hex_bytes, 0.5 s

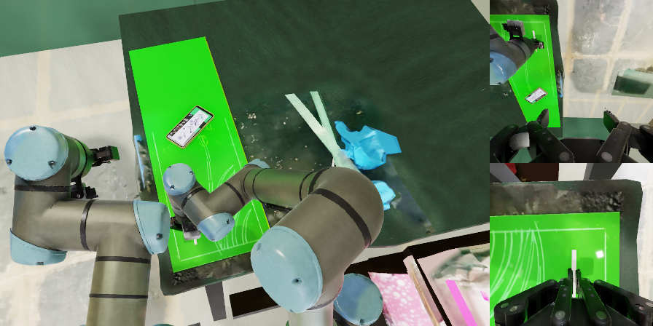R -137 1159 469, 0 100 0, -97 0 -23, 6. L -323 756 452, -15 87 47, -96 -1 -27, 87. Camera 1180, 1 86 52, 100 -1 0

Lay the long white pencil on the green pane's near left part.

8027FD6D4800800800098800800800800800800013
